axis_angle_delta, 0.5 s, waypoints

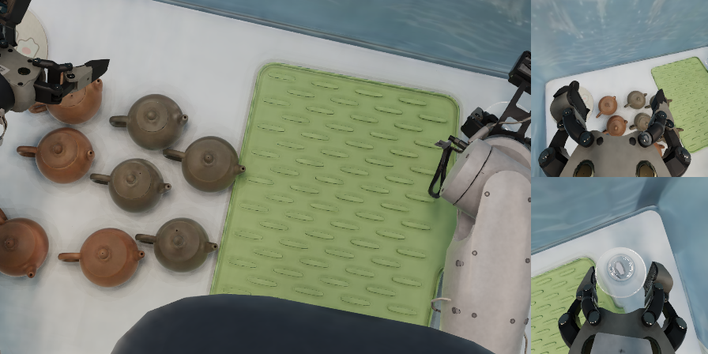R 529 -243 51, 58 -21 -79, -34 -94 0, 87. L 463 325 223, 80 -27 -54, -28 -96 7, 112. Camera 179 18 1012, 22 5 -97, 22 -98 0

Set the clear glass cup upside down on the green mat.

right position: 0.0 0.4 2.2; rotation: 0.73 0.64 0.25 0.1; gripper: 6.8
left position: -0.9 -5.9 -1.1; rotation: -0.93 0.08 -0.35 21.3; gripper: 10.4
